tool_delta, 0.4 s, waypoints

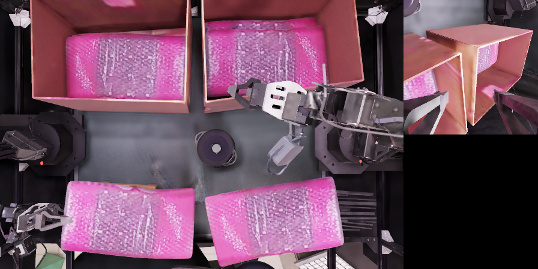R 82 550 96, -68 70 21, -72 -70 0, 54. L -360 779 -218, 100 2 -8, 2 -100 -1, 30. Camera 921, 0 100 2, 100 0 0

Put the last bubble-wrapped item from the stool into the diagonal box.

R514480503506498499501 L501524500498500500470
